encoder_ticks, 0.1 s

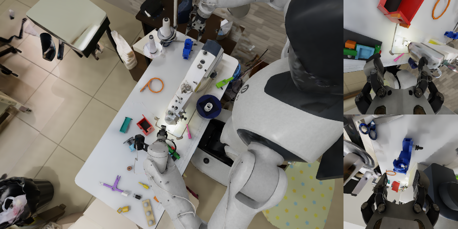R joints 10 -27 -21 -77 94 56 16, 479 -360 161, 18 32 -93, -94 -23 -26, 71. L joints 86 -25 -79 -122 -13 43 -55, 327 246 172, 21 -42 -88, 31 -83 47, 91. Camera 237 308 1017, 12 -21 -97, -87 -50 0
2164,1745,1806,1176,3116,2688,2228,71,3032,1763,1148,665,1895,2537,1425,91

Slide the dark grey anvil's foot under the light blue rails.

2164,1745,1806,1176,3116,2688,2228,72,2583,1648,1490,904,2118,2562,1157,92
